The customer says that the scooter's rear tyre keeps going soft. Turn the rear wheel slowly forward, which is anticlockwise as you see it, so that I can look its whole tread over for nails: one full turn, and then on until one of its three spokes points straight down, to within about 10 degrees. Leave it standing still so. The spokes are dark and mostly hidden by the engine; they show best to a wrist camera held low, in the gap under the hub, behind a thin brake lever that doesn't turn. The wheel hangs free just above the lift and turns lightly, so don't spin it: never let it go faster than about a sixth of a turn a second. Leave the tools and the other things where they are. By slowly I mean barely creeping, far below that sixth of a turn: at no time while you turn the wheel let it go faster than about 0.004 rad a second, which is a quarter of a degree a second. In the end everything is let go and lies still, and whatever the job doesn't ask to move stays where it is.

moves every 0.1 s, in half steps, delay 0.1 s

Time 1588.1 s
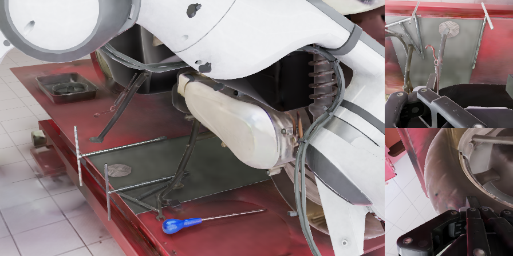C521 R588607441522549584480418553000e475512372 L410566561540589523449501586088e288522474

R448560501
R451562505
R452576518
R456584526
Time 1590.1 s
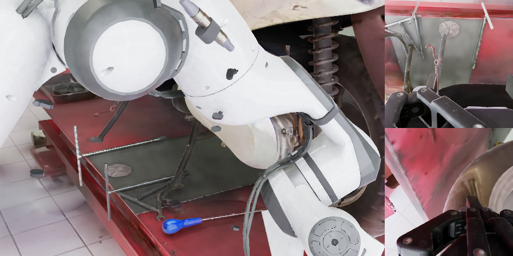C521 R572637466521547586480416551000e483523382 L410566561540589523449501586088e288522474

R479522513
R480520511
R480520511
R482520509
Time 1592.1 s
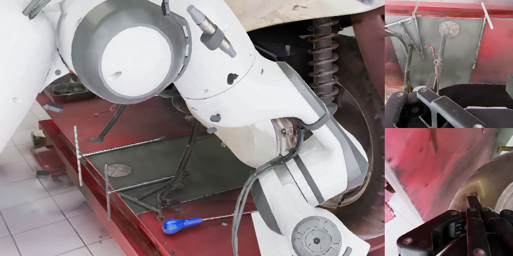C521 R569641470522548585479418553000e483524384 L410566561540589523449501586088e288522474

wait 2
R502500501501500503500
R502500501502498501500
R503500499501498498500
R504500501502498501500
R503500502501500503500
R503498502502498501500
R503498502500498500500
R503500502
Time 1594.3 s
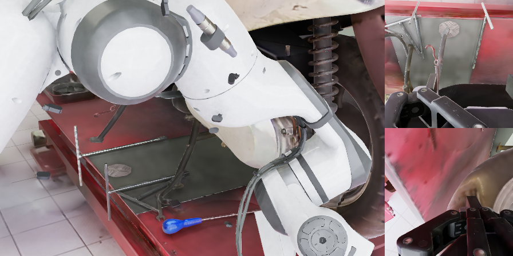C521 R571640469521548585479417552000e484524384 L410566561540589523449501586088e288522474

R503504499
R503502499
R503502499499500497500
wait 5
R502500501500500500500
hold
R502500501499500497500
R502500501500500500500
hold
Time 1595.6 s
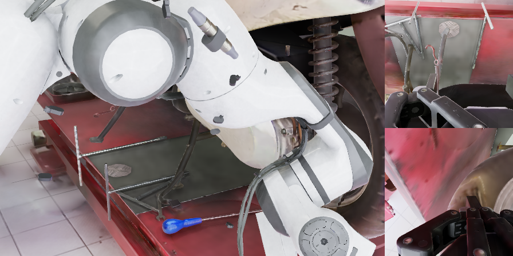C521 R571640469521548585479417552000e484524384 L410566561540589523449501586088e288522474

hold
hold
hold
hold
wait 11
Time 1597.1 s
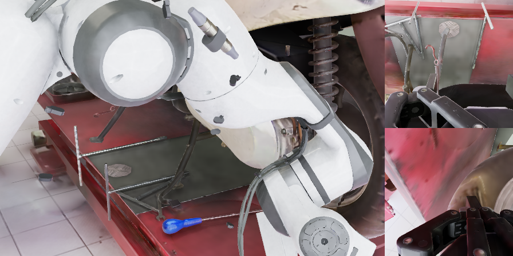C521 R571640469522548585479417552000e484524384 L410566561540589523449501586088e288522474

hold
hold
R502500501
hold
hold
hold
hold
hold
hold
hold
hold
hold
hold
hold
hold
hold
hold
R500500500
hold
hold
hold
R501500498
hold
hold
hold
hold
hold
hold
hold
R502500501
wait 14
R500500500
R500500500
R502500501
R502500501
R502500501
R500500500
hold
R501500498
hold
hold
hold
hold
hold
hold
hold
hold
hold
hold
hold
hold
R502500501
hold
hold
hold
hold
hold
hold
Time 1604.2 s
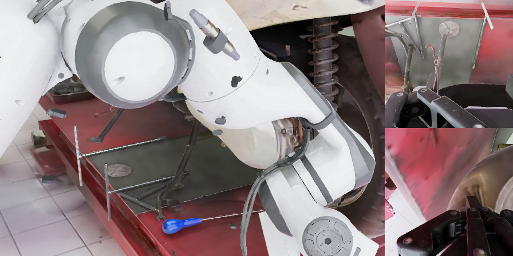C521 R573640469521548585479417552000e485525384 L410566561540589523449501586088e288522474

hold
hold
hold
hold
hold
hold
R500498500
hold
hold
R500500500
R500500500
hold
hold
R502500501
hold
hold
hold
hold
hold
hold
hold
hold
hold
hold
hold
R501498498
hold
hold
hold
hold
hold
hold
R500500500
hold
hold
hold
hold
hold
hold
hold
R502500501
hold
hold
hold
hold
hold
hold
hold
hold
hold
hold
hold
hold
hold
hold
hold
R501498498
hold
hold
R501500498
hold
hold
hold
hold
hold
R500500500
R502500501
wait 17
R500498500
hold
hold
hold
R500500500
R500500500
R500500500
hold
R503500499
R503500499
R503500499
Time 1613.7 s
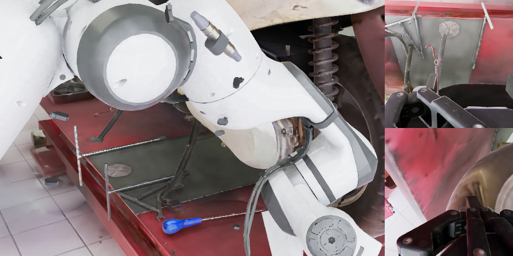C521 R574640469521548585479417552000e485525384 L410566561540589523449501586088e288522474

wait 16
R502498501
hold
hold
hold
hold
hold
hold
hold
hold
hold
hold
hold
hold
hold
R504498501
hold
R504498501
R504498501
R504498501
R504498501
hold
hold
hold
hold
hold
R504498501
hold
hold
hold
hold
R504498501
R504498501
R504498501
R504498501
R504498501
R504498501
R504498501
R504498501
R504498501
R504498501
R504498501
R504498501
R506498502
R506498502
R506498502
R506498502
R506498502
R506498502
R506498502
R506498502
R506498502
R506498502
R506498502
R506498502
R506498502
R506498502
R506498502
R506498502
R506498502
R506498502
R506498502
R506498502
R506498502
R506498502
R506498502
R506498502
R506498502
R506498502
R506498502
R508498503
R508498503
R508496503
R508496503
R508496503
R508496503
R508496503
R508496503
R509496501
R511496502
R511496502
R511496502
R511496502
R511496502
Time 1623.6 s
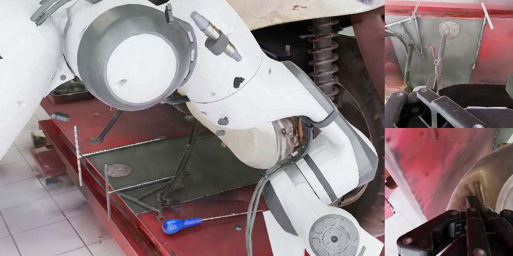C521 R574640469521549585479417553000e485525384 L410566561540589523449501586088e288522474

R511494502
R511494502
R511494502
R511494502
R512494503
R512494503
R512494503
R512494503
R512494503
R512494503
R512494503
R512494503
R512494503
R514492505
R514492505
R514492505
R514492505
R514492505
R514492505
R514492505
R514492505
R514492505
R514492505
R515492506
R515492506
R515492506
R515490506
R515490506
R515490506
R515490506
R515490506
R515490506
R515490506
R515490506
R515490506
R515490506
R515490506
R515490506
R515490506
R515490506
R515490506
R515490506
R515490506
R515490506
R515490506
R515490506
R515490506
R515490506
R515490506
R515490506
R515490506
R515490506
R515490506
R515490506
R515490506
R515490506
R515490506
R515490506
R515490506
R515490506
R515490506
R515490506
R515490506
R515490506
R517490504
R517490504
R515490506
R517490504
R517490504
R517490504
R517490504
R517490504
R517490504
R517490504
R517490504
R517490504
R517490504
R517490504
R517490504
R517490504
R517490504
R517490504
R517490504
R517490504
R517490504
R517490504
R517490504
R517488504
R517488504
R517488504
R517488504
R517488504
R517488504
R517488504
R517488504
R517488504
R517488504
R517488504
R517488504
R517488504
R517488504
R517488504
R517488504
R517488504
R517488504
R517488504
R517488504
R517488504
R517488504
R517488504
R517488504
R518488502
R518488502
R517488504
R517488504
R518488502
R518488502
R518488502
R518488502
R518488502
R518488502
R518488502
R518488502
R518488502
R518488502
R518488502
R518488502
R518488502
R518488502
R518488502
R518488502
R518488502
R518488502
R518488502
R518488502
R518488502
R518488502
R518488502
R518488502
R518488502
R518488502
R518488502
R518488502
R518488502
R518488502
R518488502
R518488502
R518488502
R518488502
R519488501
R518488502
R518488502
R518488502
R518488502
R518488502
R518488502
R518488502
R518488502
R518488502
R518488502
R518488502
R518488502
R518488502
R518488502
R518488502
R518488502
R518488502
R518488502
R519488501
R519488501
R519488501
R518488502
R518488502
R518488502
R518488502
R518488502
R519488501
R519488501
R519488501
R519488501
R519488501
R519488501
R519488501
R519488501
R519488501
R519488501
R519488501
R519488501
R519488501
R519488501
R519488501
R519488501
R519488501
R519488501
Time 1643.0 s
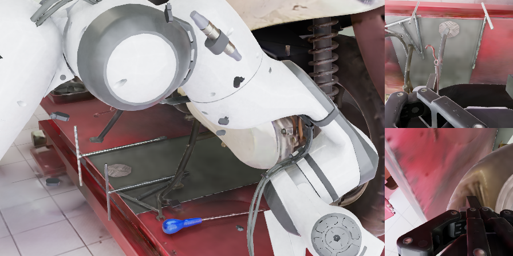C521 R574640469520549585479418553000e485526384 L410566561540589523449501586088e288522474

R519488501
R519488501
R519488501
R519488501
R519488501
R519488501
R519488501
R519488501
R519488501
R519488501
R519488501
R519488501
R519488501
R519488501
R519488501
R519488501
R519488501
R519488501
R519486501
R519486501
R519486501
R519486501
R519486501
R519486501
R519486501
R519486501
R519486501
R519486501
R519486501
R519486501
R519486501
R519488501
R519486501
R519486501
R520486499
R520486499
R520488499
R519488501
R519488501
R519488501
R519488501
R519488501
R519488501
R519488501
R519488501
R520488499
R520486499
R519486501
R519486501
R520486499
R520486499
R520486499
R520486499
R520486499
R520486499
R520486499
R520486499
R520486499
R520486499
R520486499
R520486499
R520486499
R520486499
R520486499
R520486499
R520486499
R520486499
R520486499
R520486499
R520486499
R520486499
R520486499
R520486499
R520486499
R520486499
R520486499
R520486499
R520486499
R520486499
R520486499
R520486499
R520486499
R520486499
R520486499
R520486499
R520486499
R520486499
R520486499
R520486499
R520486499
R520486499
R520486499
R520486499
R520486499
R520486499
R520486499
R520486499
R520486499
R520486499
R520486499
R520486499
R520486499
R520486499
R521486497
R521486497
R521486497
R520486499
R520486499
R520486499
R520486499
R520486499
R520486499
R520486499
R520486499
R521486497
R521486497
R520486499
R520486499
R521486497
R521486497
R521486497
R521486497
R521486497
R521486497
R521486497
R521486497
R521486497
R521486497
R521486497
R521486497
R521486497
R521486497
R521486497
R521486497
R521486497
R521486497
R521486497
R521486497
R521486497
R521486497
R521486497
R521486497
R521486497
R521486497
R521486497
R521486497
R521486497
R521486497
R521486497
R521486497
R521486497
R521486497
R521486497
R521486497
R521486497
R521486497
R521486497
R521486497
R521486497
R521486497
R521486497
R521486497
R521486497
R521486497
R521486497
R521486497
R521486497
R522486496
R521486497
R521486497
R521486497
R521486497
R521486497
R521486497
R521486497
R522486496
R522486496
R521486497
R521486497
R521486497
R521486497
R522486496
R522486496
R522486496
R522486496
R522486496
R521486497
R521486497
R522486496
R522486496
R522486496
R522486496
R522486496
R522486496
R522486496
R522484496
R522484496
R522486496
R522486496
R522486496
R522486496
R522486496
R522484496
R522484496
R522484496
R522484496
R522484496
R522484496
R522484496
R522484496
R522484496
R522484496
R522484496
R522484496
R522484496
R522484496
R522484496
R522484496
R522484496
R522484496
R522484496
R522484496
R522484496
R522484496
R522484496
R522484496
R522484496
R522484496
R522484496
R522484496
R522484496
R522484496
R522484496
R522484496
R522484496
R522484496
R522484496
R522484496
R522484496
R522484496
R523484494
R523484494
R523484494
R522484496
R522484496
R522484496
R522484496
R522484496
R522484496
R522484496
R522484496
R523484494
R523484494
R523484494
R523484494
R523484494
R523484494
R523484494
R523484494
R523484494
R523484494
R523484494
R523484494
R523484494
R523484494
R523484494
R523484494
R523484494
R523484494
R523484494
R523484494
R523484494
R523484494
R523484494
R523484494
R523484494
R523484494
R523484494
R523484494
R523484494
R523484494
R523484494
R523484494
R523484494
R523484494
R523484494
R523484494
R523484494
R523484494
R523484494
R523484494
R523484494
R523484494
R523484494
R523484494
R523484494
R523484494
R523484494
R523484494
R523484494
R523484494
R523484494
R523484494
R523484494
R523484494
R523484494
R523484494
R524484492
R524484492
R523484494
R523484494
R523484494
R523484494
R523484494
R523484494
R523484494
R523484494
R524484492
R524484492
R524484492501506498500
R523484494
R523484494501504496500
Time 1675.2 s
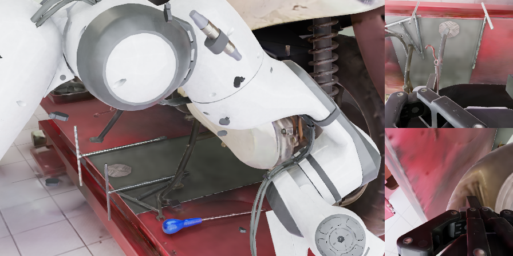C521 R574640469519549585480417552000e485526384 L410566561540589523449501586088e288522474

R524484492
R524484492501506498500
R524484492502504497500
R524484492501504496500
R524484492502504494500
R523484494502504494500
R523484494502504494500
R523484494502504494500
R523484494502504494500
R523484494502504494500
R523484494502504494500
R523484494502504494500
R523484494502504494500
R523484494502504494500
R523484494502504494500
R523484494502504494500
R523484494502504494500
R523484494501504496500
R523484494501506498500
R523484494501504496500
R523484494502504494500
R523484494501504496500
R524484492502506497500
R524484492501504496500
R523484494502504494500
R524484492501504496500
R524484492502506497500
R524484492501504496500
R524484492502504494500
R524484492501504496500
R524484492502506497500
R524484492501504496500
R524484492502504494500
R524484492501504496500
R524484492502506497500
R524484492501504496500
R524484492502504494500
R524484492501504496500
R524484492502506497500
R524484492501504496500
R524484492502504494500
R524484492501504496500
R524484492502506497500
R524484492501504496500
R524484492502504494500
R524484492502504497500
R524482492502506497500
R524484492502504497500
R524484492502504494500
R524484492501504496500
R524484492501506498500
R524484492501506496500
R524484492502504494500
R524484492501504496500
R524484492502506497500
R524484492501504496500
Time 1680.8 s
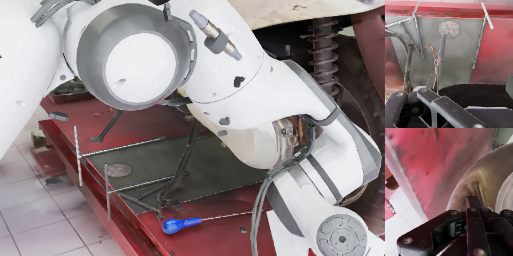C521 R575639468519549585480417552000e485526384 L410566561540589523449501586088e288522474

R524484492502504494500
R524484492501504496500
R524484492502506497500
R524484492501506496500
R524484492502504494500
R524484492501506496500
R524484492502506497500
R524484492501506496500
R524484492502504494500
R524484492502504494500
R524484492502504494500
R524484492502504494500
R524484492502504494500
R524484492502504494500
R524482492502504494500
R524484492502504494500
R524484492502504494500
R524484492502504494500
R524484492502504494500
R524484492502504494500
R524484492502504494500
R524484492502504494500
R524484492501506496500
R524484492502506497500
R524484492501506496500
R524484492502504494500
R524482492501506496500
R524482492502506497500
R524482492501506496500
R524482492502504494500
R524482492501506496500
R524482492502506497500
R524482492501506496500
R524482492502504494500
R524482492501506496500
R524482492502506497500
R524482492501506496500
R526482491502504494500
R526482491501506496500
R526482491502506497500
R526482491501506496500
R526482491502504494500
R526482491501506496500
R526482491502506497500
R526482491501506496500
R526482491502504494500
R526482491501506496500
R526482491502506497500
R526482491501506496500
R526482491502504494500
R526482491501506496500
R526482491502506497500
R526482491501506496500
R526482491502504494500
R526482491501506496500
R526482491502506497500
R526482491501506496500
R526482491502504494500
R526482491501506496500
R526482491502506497500
R526482491501506496500
R526482491502504494500
R526482491501506496500
R526482491502506497500
R526482491501506496500
R526482491502504494500
R526482491501506496500
R526482491502506497500
R526482491501506496500
R526482491502504494500
R526482491502504494500
R526482491502504494500
R526482491502504494500
R526482491502504494500
R526482491502504494500
R524482492501504496500
R524482492499504494500
R524482492501504496500
R524482492501504496500
R524482492501506496500
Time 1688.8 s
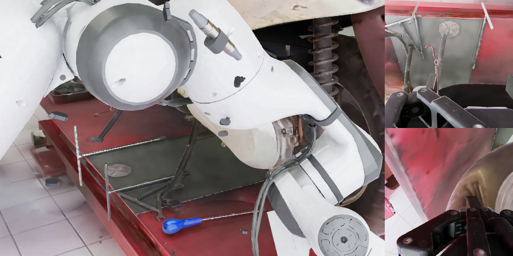C521 R575639468518549585479417552000e485525384 L410566561540589523449501586088e288522474

R524482492501506496500
R524484492501506496500
R524484492501506496500
R524484492502506497500
R524484492501508498500
R524482492502506497500
R524482492501506496500
R524482492501506496500
R524482492502506497500
R524482492501506496500
R524482492502506494500
R524482492501506496500
R524482492502506497500
R524482492501506496500
R524482492502506494500
R524482492501506496500
R524482492502506497500
R524482492501506496500
R526482491502506494500
R526482491501506496500
R526482491502506497500
R526482491501506496500
R526482491502506494500
R526482491501506496500
R526482491502506497500
R526482491501506496500
R526482491502506494500
R526482491501506496500
R526482491502506497500
R526482491501506496500
R526482491502506494500
R526482491501506496500
R526482491502506497500
R526482491501506496500
R526482491502506494500
R526482491501506496500
R526482491502506497500
R526482491501506496500
R526482491502506494500
R526482491501506496500
R526482491502506497500
R526482491501506496500
R526482491502506494500
R526482491501506496500
R526482491502506497500
R526482491501506496500
R526482491502506494500
R526482491501506496500
R526482491502506497500
R526482491501506496500
R526482491502506494500
R526482491502506494500
R526482491502506494500
R526482491502506494500
R526482491502506494500
R526482491502506494500
R526482491502506494500
R526482491502506494500
R526482491502506494500
R526482491502506494500
R526482491502506494500
R526482491502506494500
R526482491502506494500
R526482491502506494500
R526482491501506496500
R526482491502506497500
R526482491501506496500
R526482491502506494500
R526482491501506496500
R527482489502506497500
R527482489501506496500
R527482489502506494500
R526482491501506496500
R527482489501506498500
R527482489501506496500
R526482491502504494500
R526482491501506496500
R526482491502506497500
R526482491501506496500
R526482491502504494500
R526482491501506496500
R526482491502506497500
R526482491501506496500
R526482491502504494500
R526482491501506496500
R526482491502506497500
R526482491501506496500
R526482491502504494500
R527482489501506496500
R527482489502506497500
R526482491501506496500
R526482491502504494500
R526482491501506496500
R526482491502506497500
R526482491501506496500
R526482491502504494500
R527482489501506496500
R527482489502506497500
R527482489501506496500
R527482489502504494500
R526482491501506496500
R527482489502506497500
R526482491501506496500
R526482491500504493500
R526482491501506496500
R526482491502506497500
R526482491501506496500
R527482489500506493500
R527482489501506496500
R526482491502506497500
R527482489501506496500
R527482489500506493500
R527482489500506493500
R527482489500506493500
R527482489500506493500
R527482489500506493500
R527482489500506493500
R527482489500506493500
R527482489500506493500
R527482489500506493500
R527482489500506493500
R527482489500506493500
R527482489500506493500
R527482489500506493500
R527482489500506493500
R527482489501506496500
R527482489502506497500
R527482489501506496500
R527482489500506493500
R527482489501506496500
R527482489502506497500
R527482489501506496500
R527482489500506493500
R527482489501506496500
R527482489502506497500
R527482489501506496500
R527482489500506493500
R527482489501506496500
R527482489502506497500
R527482489501506496500
R527482489500506493500
R527482489501506496500
R527482489502506497500
R527482489501506496500
R527482489500506493500
R527482489501506496500
R527482489502506497500
R527482489501506496500
R527482489500506493500
R527482489501506496500
R527482489502506497500
R527482489501506496500
R527482489500506493500
R527482489501506496500
R527482489502506497500
R527482489501506496500
R527482489500506493500
R527482489501506496500
R527482489501506496500
R527482489501506496500
R527482489500506493500
R527482489501506496500
R527482489501506496500
R527482489501506496500
R527482489500506493500
R527482489501506496500
R527482489501506496500
R527482489501506496500
R527482489500506493500
R527482489501506496500
R527482489501506496500
R527482489501506496500
R527482489500506493500
R527482489500506493500
R527482489500506493500
R528482487500506493500
R527482489500506493500
R527482489500506493500
R527482489500506493500
R527482489500506493500
R527482489500506493500
R527482489500506493500
R527482489500506493500
R527482489500506493500
R527482489500506493500
R527482489500506493500
R528482487501506496500
R528482487501506496500
R528482487501506496500
R527482489500506493500
R527482489501506496500
R527482489501508498500
R527482489501506496500
R527482489500506493500
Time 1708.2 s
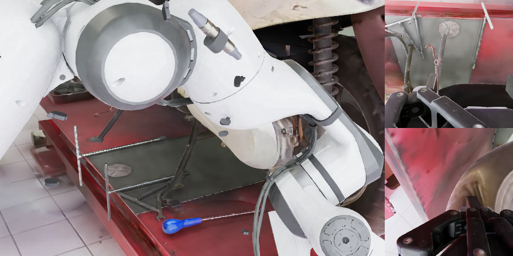C521 R575639468518549585480417552000e485525384 L410566561540589523449501586088e288522474

R527482489501506496500
R527482489501506496500
R527482489501506496500
R528482487500504493500
R528482487501506496500
R527482489501506496500
R527482489501506496500
R527482489502506494500
R527482489501506496500
R527482489502506497500
R527482489501506496500
R527482489502506494500
R527482489501506496500
R527482489502506497500
R527482489501506496500
R527482489502506494500
R527482489501506496500
R527482489502506497500
R527482489501506496500
R527482489502506494500
R527482489501506496500
R527482489502506497500
R527482489501506496500
R527482489502506494500
R527482489501506496500
R527482489502506497500
R527482489501506496500
R527482489502506494500
R527482489501506496500
R527482489502508497500
R528482487501506496500
R528482487500506493500
R528482487501506496500
R528482487502508497500
R528482487501506496500
R528482487502506494500
R528482487501506496500
R528482487502508497500
R528482487501506496500
R528482487502506494500
R528482487502506494500
R528482487502506494500
R528482487502506494500
R528482487502506494500
R528482487502506494500
R528482487502506494500
R528482487502506494500
R528482487502506494500
R528482487502506494500
R528482487502506494500
R528482487502506494500
R528482487502506494500
R528482487502506494500
R528482487501506496500
R528482487502508497500
R528482487501506496500
R528482487502506494500
R528482487501506496500
R528482487502508497500
R528482487501506496500
R528482487502506494500
R528482487501506496500
R526482486502508497500
R526482486501506496500
R526482486502506494500
R526482486501506496500
R526482486502508497500
R526482486501506496500
R526482486502506494500
R526482486501506496500
R526482486502508497500
R526482486501506496500
R526482486502506494500
R526482486501506496500
R526482486502508497500
R526482486501506496500
R526482486502506494500
R526482486501506496500
R526482486502508497500
R526482486501506496500
R526482486502506494500
R526482486501506496500
R526482486502508497500
R526482486501506496500
R526482486502506494500
R526482486501506496500
R526482486502508497500
R526482486501506496500
R526482486502506494500
R526482486501506496500
R526482486502508497500
R526482486501506496500
R526482486502506494500
R526482486501506496500
R527482485502508497500
R527482485501506496500
R526482486502506494500
R526482486501506496500
R526482486502508497500
R526482486501506496500
R526482486502506494500
R526482486502506494500
R526482486502506494500
R526482486502506494500
R526482486502506494500
R526482486502506494500
R526482486502506494500
R526482486502506494500
R526482486502506494500
R526482486502506494500
R526482486502506494500
R526482486502506494500
R526482486502506494500
R526482486502506494500
R526482486501506496500
R527482485502508497500
R527482485501506496500
R527482485502506494500
R526482486501506496500
R526482486501508498500
R526482486501506496500
R526482486502506494500
R526482486501506496500
R526482486502508497500
R526482486501506496500
R526482486502506494500
R526482486501506496500
R526482486502508497500
R526482486501506496500
R526482486502506494500
R526482486501506496500
R527482485502508497500
R526482486501506496500
R527482485502506494500
R527482485501506496500
R527482485502508497500
R526482486501506496500
R526482486502506494500
R526482486501506496500
R526482486502508497500
R526482486501506496500
R526482486502506494500
R526482486501506496500
R527482485502508497500
R527482485501506496500
R526482486502506494500
R527482485501506496500
R526482486502508497500
R527482485501506496500
R527482485502506494500
R526482486501506496500
R526482486502508497500
R526482486501506496500
R526482486502506494500
R526482486501506496500
R526482486502508497500
R526482486501506496500
R526482486502506494500
R526482486501506496500
R527482485502508497500
R527482485501506496500
R527482485502506494500
R526482486502506494500
R526482486502506494500
R526482486502506494500
R526482486502506494500
R526482486502506494500
R526482486502506494500
R526482486502506494500
R526482486502506494500
R526482486502506494500
R526482486502506494500
R526482486502506494500
R526482486502506494500
R526482486502506494500
R526482486501506496500
R526482486502508497500
R526482486501506496500
R526482486502506494500
R526482486501506496500
R526482486502508497500
R526482486501506496500
R526482486502506494500
R526482486501506496500
R527482485502508497500
R527482485501506496500
R527482485502506494500
R527482485501506496500
R526482486501508498500
R526482486501506496500
R526482486502506494500
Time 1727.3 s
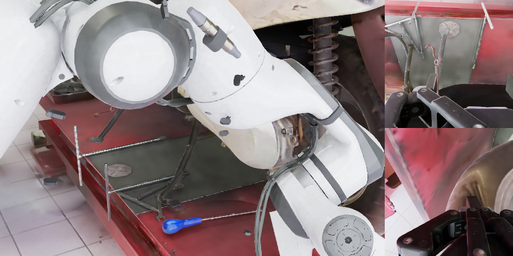C521 R575639467518549585479417552000e485525384 L410566561540589523449501586088e288522474

R526482486501506496500
R526482486502508497500
R526482486501506496500
R526482486502506494500
R526482486501506496500
R526482486502508497500
R526482486501506496500
R526482486502506494500
R526482486501506496500
R527482485502508497500
R527482485501506496500
R527482485502506494500
R527482485501506496500
R526482486502508497500
R526482486501506496500
R526482486502506494500
R526482486501506496500
R526482486502508497500
R526482486501506496500
R526482486502506494500
R527482485501506496500
R527482485502508497500
R527482485501506496500
R526482486502506494500
R526482486501506496500
R526482486502508497500
R526482486501506496500
R527482485502506494500
R527482485501506496500
R527482485502508497500
R526482486501506496500
R526482486502506494500
R526482486502506494500
R526482486502506494500
R526482486502506494500
R526482486502506494500
R526482486502506494500
R526482486502506494500
R526482486502506494500
R526482486502506494500
R526482486502506494500
R526482486502506494500
R526482486502506494500
R526482486502506494500
R526482486502506494500
R526482486501506496500
R527482485502508497500
R527482485501506496500
R526482486502506494500
R527482485501506496500
R526482486502508497500
R526482486502506497500
R526482486502506494500
R526482486502506497500
R526482486502508497500
R526482486502506497500
R527482485502506494500
R526482486501506496500
R526482486502508497500
R526482486501506496500
R526482486502506494500
R526482486501506496500
R526482486502508497500
R526482486501506496500
R527482485502506494500
R527482485501506496500
R527482485502508497500
R527482485502506497500
R526482486502506494500
R526482486502506497500
R526482486501508498500
R526482486501506496500
R526482486502506494500
R526482486501506496500
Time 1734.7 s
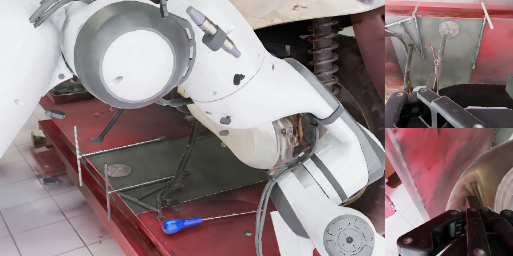C521 R576638466518549585479417552000e485525384 L410566561540589523449501586088e288522474

R526482486502508497500
R526482486501506496500
R526482486502506494500
R526482486501506496500
R526482486502508497500
R527482485501506496500
R527482485502506494500
R527482485501506496500
R526482486502508497500
R526482486501506496500
R526482486502506494500
R526482486501506496500
R526482486502508497500
R526482486501506496500
R527482485502506494500
R527482485501506496500
R527482485502508497500
R527482485501506496500
R526482486502506494500
R526482486502506494500
R526482486502506494500
R526482486502506494500
R526482486502506494500
R526482486502506494500
R526482486502506494500
R526482486502506494500
R526482486502506494500
R526482486502506494500
R526482486502506494500
R526482486502506494500
R526482486502506494500
R526482486502506494500
R526482486501506496500
R526482486502508497500
R526482486501506496500
R526482486502506494500
R527482485501506496500
R527482485502508497500
R527482485501506496500
R526482486502506494500
R526482486502506497500
R526482486502508497500
R526482486502506497500
R527482485502506494500
R527482485502506497500
R526482486502508497500
R526482486502506497500
R526482486502506494500
R526482486501506496500
R526482486502508497500
R526482486501506496500
R527482485502506494500
R527482485501506496500
R526482486502508497500
R526482486502506497500
R526482486502506494500
R526482486502506497500
R527482485502508497500
R527482485502506497500
R527482485502506494500
R527482485502506497500
R526482486502508497500
R526482486501506496500
R526482486502506494500
R526482486501506496500
R527482485502508497500
R527482485501506496500
R527482485502506494500
R527482485501506496500
R526482486502508497500
R526482486502508497500
R526482486502506494500
R527482485502508497500
R527482485502508497500
R527482485502508497500
R527482485502506494500
R527482485502508497500
R527482485502508497500
R527482485502508497500
R527482485502506494500
R527482485502506494500
R527482485502506494500
R527482485502506494500
R527482485502506494500
R527482485502506494500
R527482485502506494500
R527482485502506494500
R527482485502506494500
R527482485502506494500
R527482485502506494500
R527482485502506494500
R527482485502506494500
R527482485502506494500
R527482485502508497500
R527482485502508497500
R527482485502508497500
R527482485502506494500
R527482485502508497500
R527482485502508497500
R527482485502508497500
R527482485502506494500
R526482484502508497500
R526482484502508497500
R526482484502508497500
R526482484502506494500
R526482484502508497500
R526482484502508497500
R526482484502508497500
R526482484502506494500
R526482484502508497500
R526482484502508497500
R526482484502508497500
R526482484502506494500
R526482484502508497500
R526482484502508497500
R526482484502508497500
R526482484502506494500
R526482484502508497500
R526482484502508497500
R526482484502508497500
R526482484502506494500
R526482484502508497500
R526482484502508497500
R526482484502508497500
R526482484502506494500
R527482482502508497500
R527482482502508497500
R527482482502508497500
R526482484502506494500
R526482484501508496500
R526482484501508498500
R526482484501506496500
R526482484502506494500
R526482484501506496500
R526482484502508497500
R526482484501506496500
R526482484502506494500
R526482484501506496500
R526482484502508497500
R526482484501506496500
R526482484502506494500
R526482484502506494500
R526482484502506494500
R526482484502506494500
R526482484502506494500
R526482484502506494500
R526482484502506494500
R526482484502506494500
R526482484502506494500
R526482484502506494500
R526482484502506494500
R526482484502506494500
R526482484502506494500
R526482484502506494500
R526482484502506497500
R526482484502508497500
R526482484501506496500
R526482484502506494500
R526482484501506496500
R526482484502508497500
R526482484501506496500
R526482484502506494500
R526482484501506496500
R526482484502508497500
R526482484502506497500
R526482484502506494500
R526482484502508497500
R525482485502508497500
R525482485501508496500
R526482484502506494500
R526482484501508496500
R526482484501508498500
R526482484501508496500
R526482484502506494500
R526482484501506496500
R526482484502508497500
R526482484501506496500
R526482484502506494500
R526482484501506496500
R526482484502508497500
R526482484501506496500
R526482484502506494500
R526482484501506496500
R526482484502508497500
R525482485501506496500
R525482485502506494500
R525482485501506496500
R526482484502508497500
R526482484501506496500
R526482484502506494500
R526482484501506496500
R525482485502508497500
R525482485501506496500
R525482485502506494500
R525482485502506497500
R526482484502508497500
R526482484502506497500
R525482485502506494500
R525482485501506496500
R525482485502508497500
R525482485501506496500
R526482484502506494500
R525482485502506494500
R525482485502506494500
R525482485502506494500
R526482484502506494500
R525482485502506494500
R525482485502506494500
R526482484502506494500
R525482485502506494500
R525482485502506494500
R525482485502506494500
R525482485502506494500
R525482485502506494500
R525482485502506494500
R526482484501506496500
R526482484502508497500
R526482484501506496500
R525482485502506494500
R526482484501506496500
R526482484502508497500
R525482485502508497500
R525482485502506494500
R525482485502508497500
R526482484502508497500
R526482484502508497500
R525482485502506494500
R526482484502508497500
R526482484502508497500
R526482484502508497500
R526482484502506494500
R526482484502508497500
R526482484502508497500
R526482484502508497500
R526482484502506494500
R526482484502508497500
R526482484502508497500
R526482484502508497500
R526482484502506494500
R526482484502508497500
R526482484502508497500
R526482484502508497500
R526482484502506494500
R526482484502508497500
R526482484502508497500
R526482484502508497500
R526482484502506494500
R526482484502508497500
R526482484502508497500
R526482484502508497500
R526482484502506494500
R526482484502508497500
R526482484502508497500
R526482484502508497500
R526482484502506494500
R526482484502508497500
R526482484502508497500
R526482484502508497500
R526482484502506494500
R526482484502508497500
R526482484502508497500
R526482484502508497500
R526482484502506494500
R526480484502506494500
R526482484502506494500
R526482484502506494500
R526482484502506494500
R526482484502506494500
R526482484502506494500
R526482484502506494500
R526480484502506494500
R526482484502506494500
R526482484502506494500
R526482484502506494500
R526482484502506494500
R526482484502506494500
R526482484502508497500
R526482484502508497500
R526480484502508497500
R526480484502506494500
R526480484502508497500
R526480484502508497500
R526482484502506497500
R526482484502506494500
R526480484502506497500
R526482484502508497500
R526482484501506496500
R526482484502506494500
R526482484501506496500
R526482484501508498500
R526482484501508496500
R526482484502506494500
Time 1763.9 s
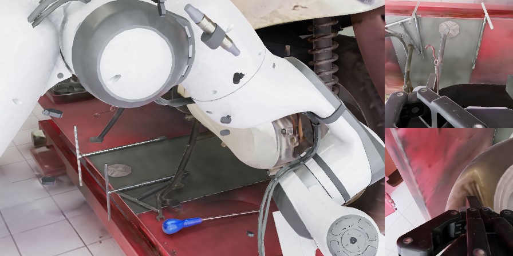C521 R576638465518549585479417552000e485525383 L410566561540589523449501586088e288522474

R526482484501506496500
R526482484502508497500
R526482484501506496500
R526482484502506494500
R526482484501506496500
R526482484502508497500
R526482484501506496500
R526482484502506494500
R526482484501506496500
R526482484502508497500
R526482484501506496500
R526482484502506494500
R526482484501506496500
R526482484502508497500
R526482484502506497500
R526482484502506494500
R526482484502506497500
R525482485502508497500
R525482485501506496500
R525482485502506494500
R525482485501506496500
R525482485502508497500
R525482485501506496500
R525482485502506494500
R525482485501506496500
R525482485502508497500
R525482485501506496500
R525482485502506494500
R525482485501506496500
R526482484502508497500
R526482484501508496500
R526482484502506494500
R526482484502506494500
R526482484502506494500
R526482484502506494500
R526482484502506494500
R526482484502506494500
R526482484502506494500
R526482484502506494500
R526482484502506494500
R526482484502506494500
R526482484502506494500
R526482484502506494500
R526482484502506494500
R526482484502506494500
R526482484501508496500
R526482484502508497500
R526482484501506496500
R526482484502506494500
R526482484501508496500
R526482484502508497500
R526482484501508496500
R526482484502506494500
R526482484501508496500
R526482484502508497500
R526482484501508496500
R526482484502506494500
R526482484501508496500
R526482484502508497500
R526482484501508496500
R526482484502506494500
R526482484501508496500
R526482484502508497500
R526482484501508496500
R526482484502506494500
R526482484501508496500
R526482484502508497500
R526482484501508496500
R526482484502506494500
R526482484501508496500
R526482484502508497500
R526482484501508496500
R526482484502506494500
R526482484501508496500
R526482484502508497500
R526482484501508496500
R526480484502506494500
R526480484501508496500
R526480484502508497500
R526482484501508496500
R526482484502506494500
R526482484502506497500
R526482484502508497500
R526482484501506496500
R526482484502506494500
R526482484501506496500
R526482484501508498500
R526482484501508496500
R526482484502506494500
R526482484501506496500
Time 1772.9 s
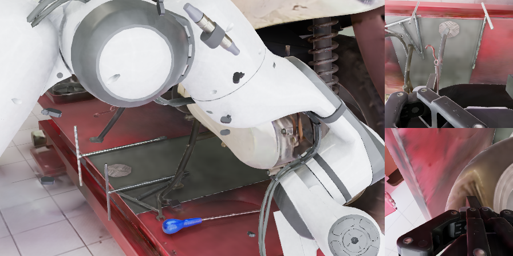C521 R577637464518549585479417552000e485525383 L410566561540589523449501586088e288522474

R526482484502508497500
R526482484501506496500
R526482484502506494500
R526482484502506494500
R526482484502506494500
R526482484502506494500
R526482484502506494500
R526482484502506494500
R526482484502506494500
R526482484502506494500
R526482484502506494500
R526482484502506494500
R526482484502506494500
R526482484502506494500
R526482484502506494500
R526482484502506494500
R526482484501506496500
R526482484502508497500
R526482484501506496500
R526482484502506494500
R526482484501506496500
R526482484502508497500
R525482485501506496500
R525482485502506494500
R525482485502506497500
R526482484502508497500
R525482485502506497500
R525482485502506494500
R526482484502506497500
R526482484502508497500
R525482485501506496500
R525482485502506494500
R525482485501506496500
R525482485502508497500
R525482485501506496500
R525482485502506494500
R526482484501506496500
R525482485502508497500
R526482484501506496500
R526482484502506494500
R525482485501506496500
R525482485502508497500
R525482485502508497500
R526482484502506494500
R525482485502508497500
R525482485502508497500
R526482484502508497500
R526482484502506494500
R526482484501508496500
R526482484502508497500
R526482484502508497500
R526482484502506494500
R526482484502508497500
R526482484502508497500
R526482484502508497500
R526482484502506494500
R526482484502508497500
R526482484502508497500
R526482484502508497500
R526482484502506494500
R526482484501508496500
R526482484502508497500
R526482484501508496500
R526482484502506494500
R526482484502506494500
R526482484502506494500
R526482484502506494500
R526482484502506494500
R526482484502506494500
R526482484502506494500
R526482484502506494500
R526482484502506494500
R526482484502506494500
R526482484502506494500
R526482484502506494500
R526482484502506494500
R526482484502506494500
R526482484502508497500
R526482484502508497500
R526482484502508497500
R526482484502506494500
R526482484502508497500
R526482484502508497500
R526482484502508497500
R526482484502506494500
R526480484502508497500
R526480484502508497500
R526480484502508497500
R526480484502506494500
R526482484502506497500
R526482484502508497500
R526482484501506496500
R526482484502506494500
R526482484501506496500
R526482484501508498500
R526482484501508496500
R526482484502506494500
R526482484501506496500
R526482484502508497500
R526482484501506496500
R526482484502506494500
R526482484501506496500
R526482484502508497500
R526482484501506496500
R526482484502506494500
R526482484501506496500
R525482485502508497500
R525482485501506496500
R525482485502506494500
R525482485502506497500
R525482485502508497500
R525482485502506497500
R525482485502506494500
R525482485502506497500
R525482485502508497500
R525482485502506497500
R526482484502506494500
R526482484501506496500
R525482485502508497500
R525482485501506496500
R525482485502506494500
R525482485502506497500
R525482485502508497500
R526482484502506497500
R526482484502506494500
R526482484502506494500
R525482485502506494500
R525482485502506494500
R525482485502506494500
R525482485502506494500
R525482485502506494500
R525482485502506494500
R525482485502506494500
R525482485502506494500
R525482485502506494500
R525482485502506494500
R525482485502506494500
R525482485502506494500
R525482485501506496500
R525482485502508497500
R525482485501506496500
R525482485502506494500
R525482485501508496500
R525482485502508497500
R525482485501506496500
R525482485502506494500
R526482484501506496500
R526482484502508497500
R526482484501508496500
R525482485502506494500
R525482485501508496500
R526482484502508497500
R526482484501508496500
R526482484502506494500
R526482484501508496500
R526482484502508497500
R526482484501508496500
R526482484502506494500
R526482484501508496500
R526482484502508497500
R526482484501508496500
R526480484502506494500
R526480484501508496500
R526480484502508497500
R526480484501508496500
R526480484502506494500
R526482484501506496500
